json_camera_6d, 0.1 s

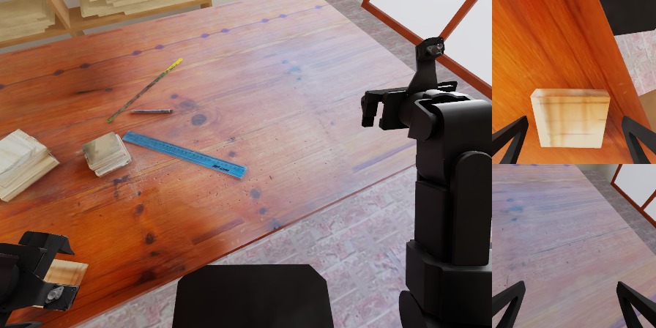R 297 -134 449, 9 -46 88, 99 -8 -14, 99. L -321 201 359, 0 48 88, -12 87 -48, 99. Base. Camera 433, 0 -49 -87
{"right": {"position": [0.297, -0.134, 0.449], "rotation": [-0.134, -0.882, -0.452, 0.987, -0.078, -0.142], "gripper": 0.099}, "left": {"position": [-0.321, 0.201, 0.359], "rotation": [0.993, 0.105, -0.060, -0.120, 0.870, -0.479], "gripper": 0.099}, "base": [0.000, 0.000, 0.000]}

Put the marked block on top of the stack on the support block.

{"right": {"position": [0.297, -0.134, 0.449], "rotation": [-0.134, -0.883, -0.451, 0.987, -0.078, -0.142], "gripper": 0.099}, "left": {"position": [-0.321, 0.201, 0.361], "rotation": [0.993, 0.104, -0.058, -0.119, 0.870, -0.478], "gripper": 0.100}, "base": [0.000, 0.000, -0.001]}
